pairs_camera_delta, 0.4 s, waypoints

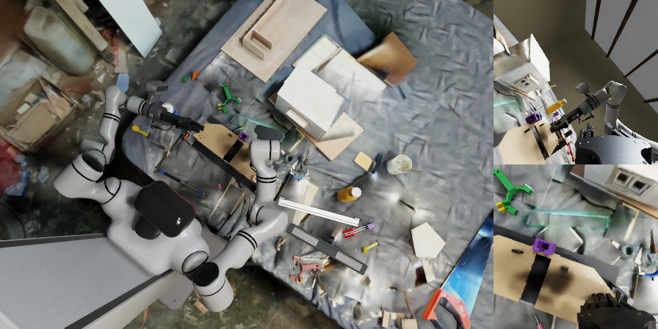R 57 15 1248, 0 17 98, 95 29 -5, 22. L -169 -125 1130, 92 36 -17, -28 29 -91, 29. Camera 1321, 0 -17 -98

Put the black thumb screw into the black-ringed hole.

R: position x=+1 y=+0 z=+1 rotation rx=-0.2 ry=+8.9 rz=+48.1 grip=-22 | L: position x=+0 y=+0 z=+0 rotation rx=+0.0 ry=+0.0 rz=+0.1 grip=-1
